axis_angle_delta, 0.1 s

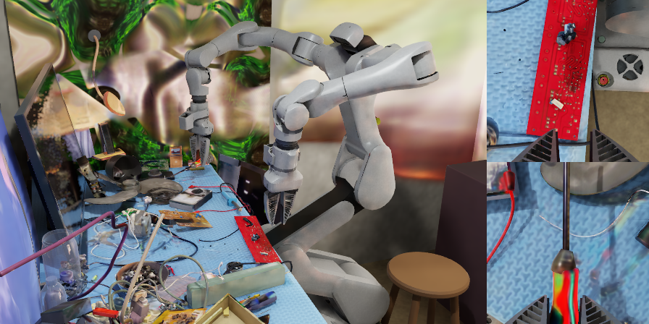R 434 -337 80, 2 3 -100, 54 -84 -2, 25. L 395 339 131, 1 -17 -98, -100 -4 0, 27. Camera 965 1626 817, -32 -88 -34, -94 34 0

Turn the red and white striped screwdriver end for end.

right position: -0.2 -1.0 -0.3; rotation: 0.00 0.02 -1.00 23.7; gripper: 0.0
left rotation: 0.78 -0.28 -0.55 0.1; gripper: 2.7
